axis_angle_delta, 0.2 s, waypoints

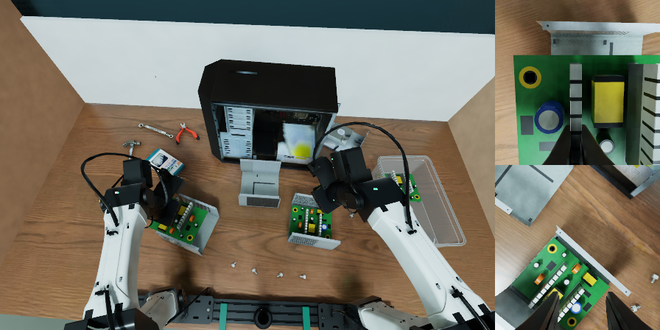R 311 -143 202, 41 16 -90, 56 -82 11, 31. L 245 289 163, 26 -7 -96, -31 -95 -1, 6. Camera 6 48 870, 50 3 -87, 6 -100 0

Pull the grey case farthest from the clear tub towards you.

right position: 3.1 -6.2 -0.4; rotation: 0.01 0.46 -0.89 8.9; gripper: 3.2
left position: 0.2 -0.7 0.6; rotation: -0.75 -0.62 -0.25 4.0; gripper: 0.0
